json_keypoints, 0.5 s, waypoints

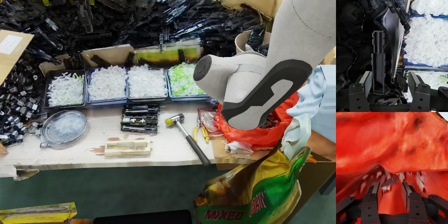R 440 -357 69, 8 -69 -72, -99 -10 -1, 30. L 755 187 260, 15 1 -99, -99 -6 -15, 50. Camera -124 -13 727, 69 -4 -72, -8 -100 -2
{"right": {"points": [430.8, -274.3, 155.7, 464.9, -354.5, 69.5, 415.1, -359.7, 69.1]}, "left": {"points": [737.2, 185.8, 378.3, 720.8, 184.4, 254.4, 789.8, 188.8, 264.9]}}

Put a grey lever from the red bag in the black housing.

{"right": {"points": [431.1, -273.7, 155.5, 464.9, -354.2, 69.4, 415.0, -359.4, 69.2]}, "left": {"points": [747.6, 191.3, 380.0, 733.6, 187.3, 255.8, 801.9, 195.9, 267.5]}}
